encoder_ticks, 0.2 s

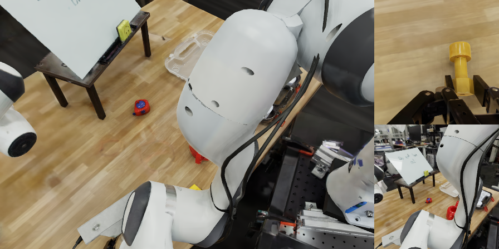R joints 21 42 19 -113 -83 139 -47, 517 334 43, 49 -24 -84, -45 -89 -1, 28. Camera 283 457 807, 24 -53 -81, -91 -41 0
2288,2525,2264,760,1102,3629,1511,28

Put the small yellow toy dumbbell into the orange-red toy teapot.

2116,2367,2352,639,1330,3733,1262,0
